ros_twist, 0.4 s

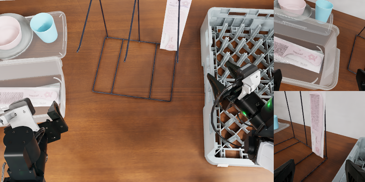R 353 -216 185, 86 50 -9, 50 -87 1, 62. L 272 263 168, 88 10 -46, 22 -95 22, 89. Camera 32 25 892, 36 -2 -93, -5 -100 0

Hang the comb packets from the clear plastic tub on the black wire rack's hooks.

right_twist: {linear: {x: 0.146, y: 0.021, z: -0.006}, angular: {x: 0.06, y: -0.02, z: 0.54}}
right_gripper: {position: 0.040}
left_twist: {linear: {x: 0.045, y: 0.053, z: -0.002}, angular: {x: -0.35, y: 0.43, z: 0.43}}
left_gripper: {position: 0.087}
